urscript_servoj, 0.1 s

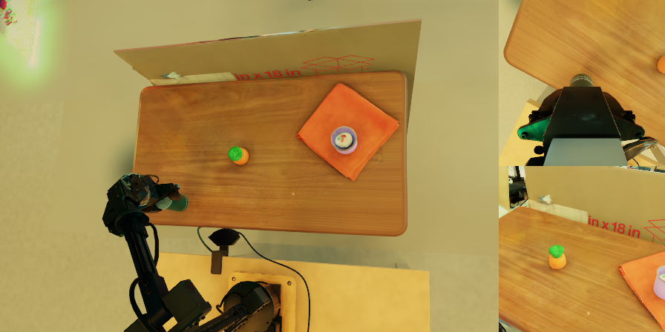R joints 42 -3 27 -1 65 12, 201 177 101, -1 1 -100, 50 -87 -1, 39. Camera 145 -252 879, 15 31 -94, 3 -95 -30
servoj([0.7245, -0.0445, 0.4791, -0.0205, 1.1326, 0.2084])
rq_move(64)

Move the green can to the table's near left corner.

servoj([0.8588, 0.0929, 0.3612, -0.0261, 1.1078, 0.2867])
rq_move(255)
